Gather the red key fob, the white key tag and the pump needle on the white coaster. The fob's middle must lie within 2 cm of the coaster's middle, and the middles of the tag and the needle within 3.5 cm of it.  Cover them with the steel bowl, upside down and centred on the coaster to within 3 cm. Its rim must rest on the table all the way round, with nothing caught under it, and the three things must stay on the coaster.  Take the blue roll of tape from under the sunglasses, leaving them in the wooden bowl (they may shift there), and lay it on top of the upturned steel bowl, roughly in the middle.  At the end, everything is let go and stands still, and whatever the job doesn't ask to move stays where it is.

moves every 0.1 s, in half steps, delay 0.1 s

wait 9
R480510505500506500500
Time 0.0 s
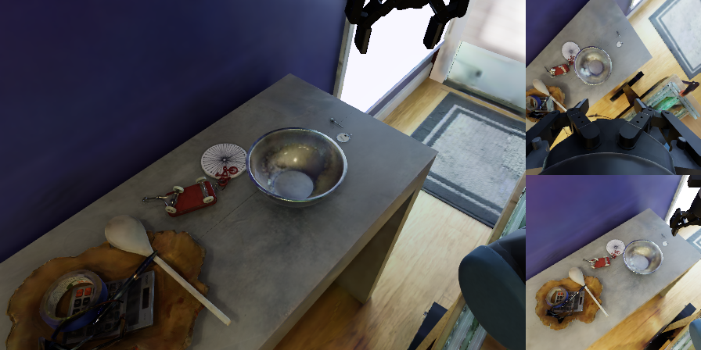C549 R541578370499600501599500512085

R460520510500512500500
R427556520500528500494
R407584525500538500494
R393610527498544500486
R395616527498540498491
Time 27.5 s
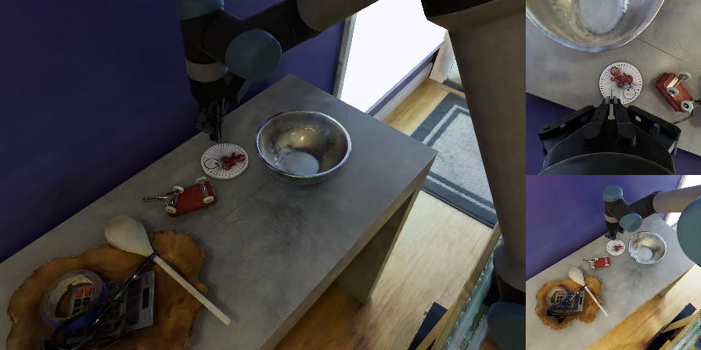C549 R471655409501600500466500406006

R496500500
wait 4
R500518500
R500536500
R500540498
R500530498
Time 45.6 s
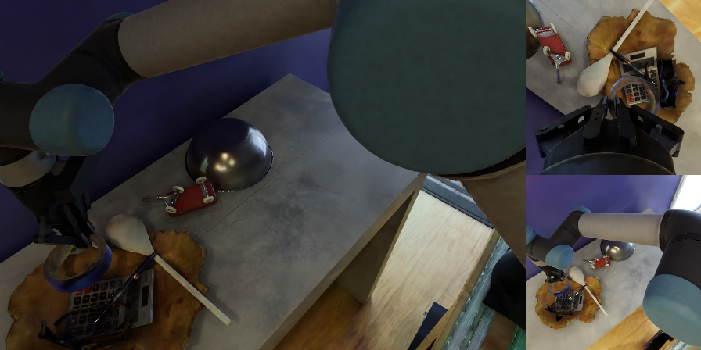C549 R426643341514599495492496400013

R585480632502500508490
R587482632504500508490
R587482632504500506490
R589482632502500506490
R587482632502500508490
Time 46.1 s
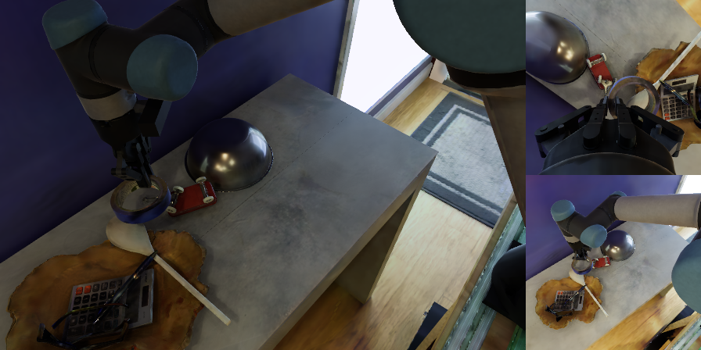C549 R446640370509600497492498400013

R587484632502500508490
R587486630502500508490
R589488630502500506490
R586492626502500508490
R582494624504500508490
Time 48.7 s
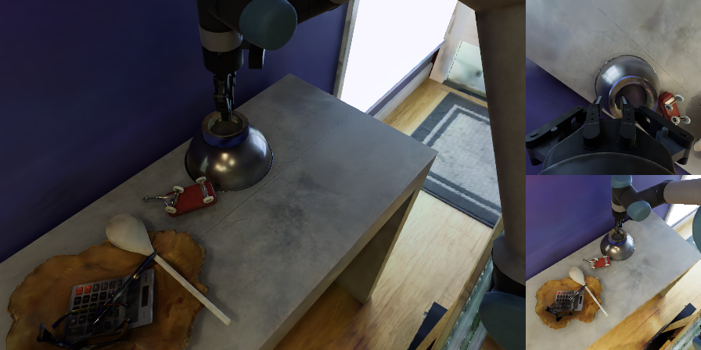C549 R478643417500600500492500400034

R502504498
hold
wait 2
R500478500
R500456500
R500416500
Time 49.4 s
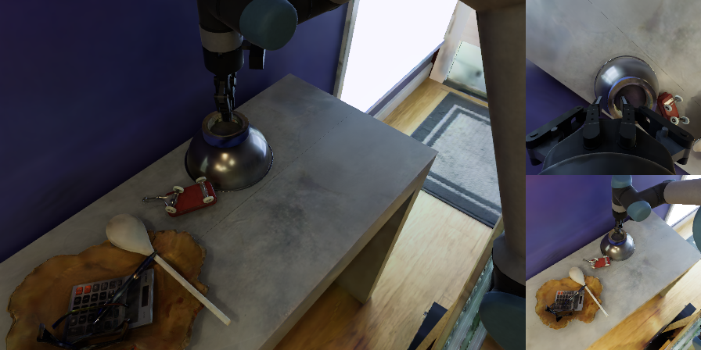C549 R478642416500600500492500400034

R498390502
R498394502
R496414502
R498454502
R496474502
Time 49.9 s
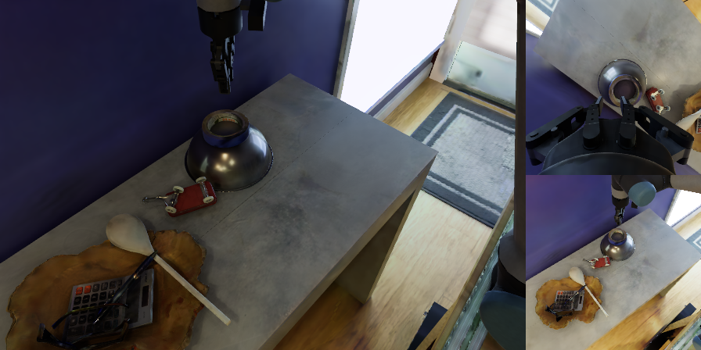C549 R478624416500600500492500400034

R498492502
R498492502
R498492502
R498492502
R498494502
R500496500
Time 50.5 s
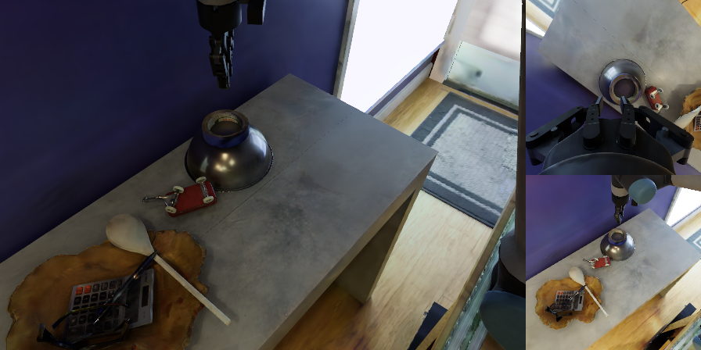C549 R478622416500600500492500400034

hold
hold
hold
hold
hold
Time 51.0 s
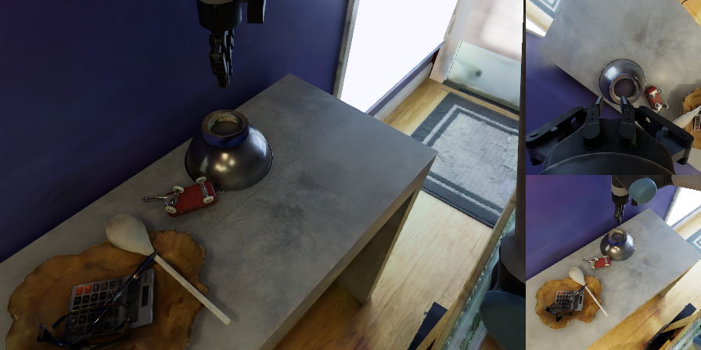C549 R478622416500600500492500400034

hold
hold
hold
hold
hold
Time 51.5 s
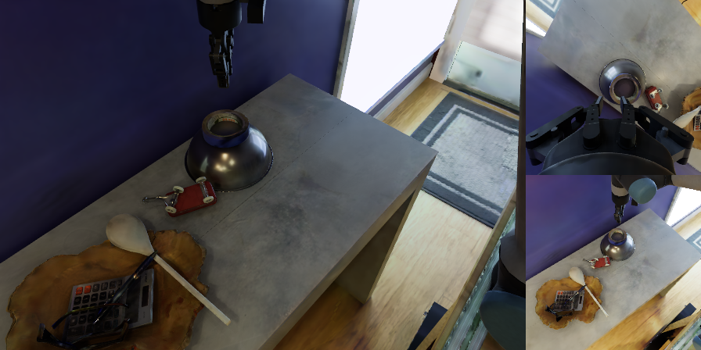C549 R478622416500600500492500400034

hold
hold
hold
hold
hold
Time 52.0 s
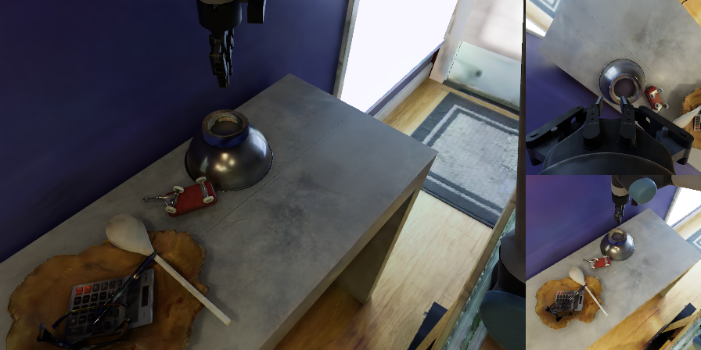C549 R478622416500600500492500400034

done
